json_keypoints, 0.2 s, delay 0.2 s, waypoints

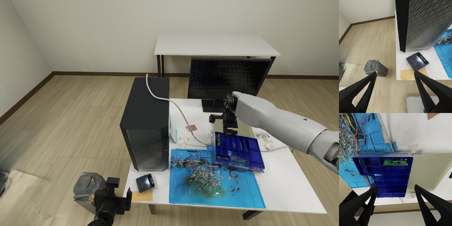R 697 -254 157, -1 -10 -99, 98 -18 0, 86. L 386 280 144, 80 5 -59, -4 -99 -14, 89. Base. Camera 159 61 820, 71 1 -70, 1 -100 0
{"right": {"points": [698.3, -241.5, 276.3, 644.4, -244.2, 156.7, 748.8, -263.1, 157.2]}, "left": {"points": [290.0, 274.5, 215.1, 384.2, 226.4, 136.5, 388.5, 334.4, 151.3]}, "base": [0.0, 0.0, 0.000]}

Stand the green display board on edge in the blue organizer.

{"right": {"points": [698.4, -239.7, 276.4, 644.9, -242.5, 156.7, 748.9, -261.8, 157.5]}, "left": {"points": [289.9, 273.8, 214.1, 384.3, 225.8, 135.7, 388.6, 333.8, 150.5]}}
